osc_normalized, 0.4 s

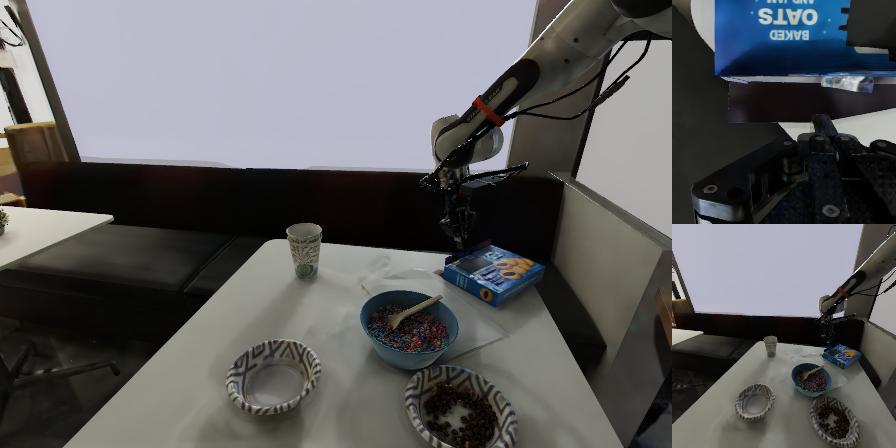R 505 -336 47, -28 9 -96, 38 93 -2, 2. Camera 320 531 466, 53 -75 -39, -82 -57 -2

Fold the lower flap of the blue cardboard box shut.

[-0.063, -0.276, -0.122, 0.023, 0.072, -0.002, 1.00]
